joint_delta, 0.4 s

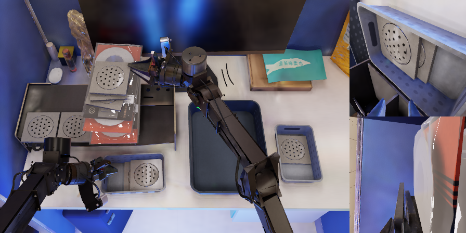R joints 20 146 141 4 -46 81, 592 58 281, 38 93 -4, 9 -8 -99, 9. L joints -4 98 63 -28 39 159, 368 147 97, 24 -68 -69, 1 71 -70, 24. Camera -7 3 1005, 51 -5 -86, -11 -99 0

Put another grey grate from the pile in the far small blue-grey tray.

R500500498503500500491 L503487513472505505501
